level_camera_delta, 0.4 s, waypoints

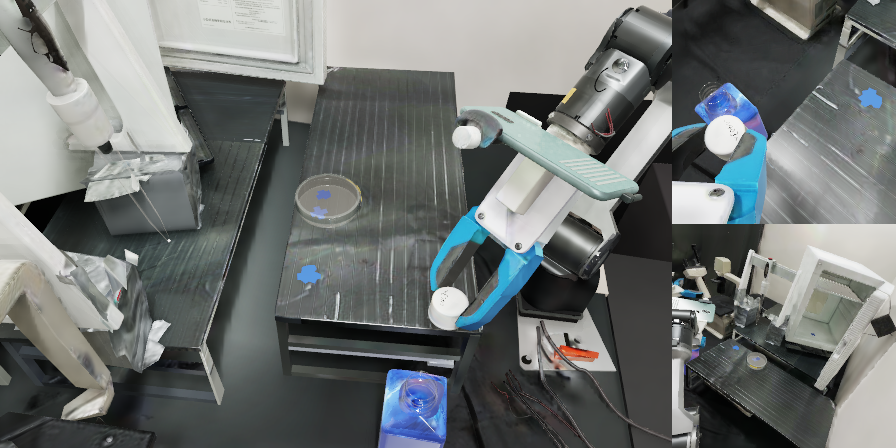R 130 470 335, -59 72 -37, -52 1 85, 37. Camera 540, 0 72 69, 100 0 0

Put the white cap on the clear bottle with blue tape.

R508502492501496500463
